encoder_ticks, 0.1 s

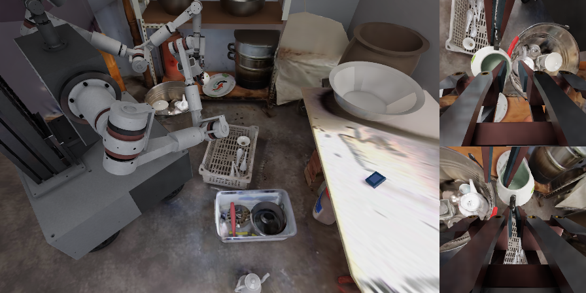R joints 152 -98 -130 -88 23 109 -4, 533 21 427, 52 18 -84, 73 -60 33, 5. L joints -143 -115 109 -66 -19 128 88, 550 82 434, -22 -14 -97, -76 64 8, 21. Camera -87 -827 1166, 42 48 -77, 75 -66 0
3783,933,566,1043,2309,3284,2003,5,424,743,3290,1297,1836,3505,3048,21

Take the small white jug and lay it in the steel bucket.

3783,933,566,1043,2310,3284,2002,0,424,743,3290,1298,1835,3505,3049,0
